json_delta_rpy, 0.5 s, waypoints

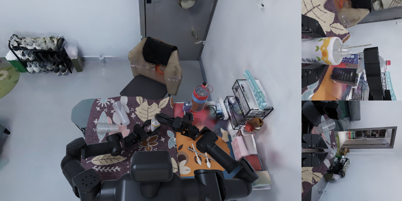R 476 -65 203, 49 86 -14, 87 -50 0, 7. L 483 -61 77, 63 -73 -26, -76 -65 0, 63. Camera -90 5 1245, 55 -2 -83, -3 -100 1

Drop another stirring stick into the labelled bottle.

{"right": {"position": {"x": -0.9, "y": -0.3, "z": -2.0}, "rotation": {"roll": -0.1, "pitch": 0.3, "yaw": 0.0}, "grip": 0.43}, "left": {"position": {"x": -0.1, "y": -0.2, "z": 0.2}, "rotation": {"roll": -0.2, "pitch": -0.1, "yaw": -0.1}, "grip": 0.55}}
